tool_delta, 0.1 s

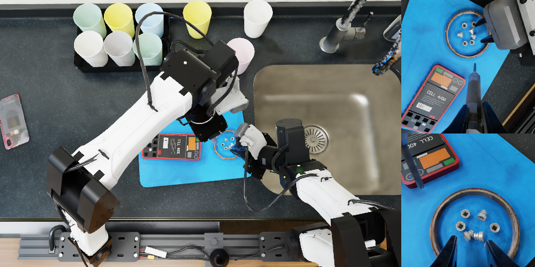R 85 855 187, -67 67 33, 48 6 88, 25. L 12 723 203, 20 97 -15, 45 -23 -87, 14. Camera 887, -1 96 26, 100 1 0

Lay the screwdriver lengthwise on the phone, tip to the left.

R510512459499506494501 L485482498511488515486
